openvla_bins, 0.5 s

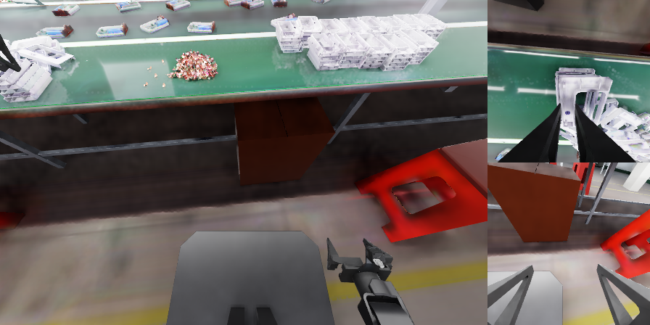R 309 240 462, 10 -49 87, 99 -5 -14, 99. L -557 -228 366, -1 46 89, -98 16 -10, 20. Base. Camera 265, 0 -50 -87

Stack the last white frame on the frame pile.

128 128 128 128 128 128 253 126 129 129 127 128 127 151 128 128 128
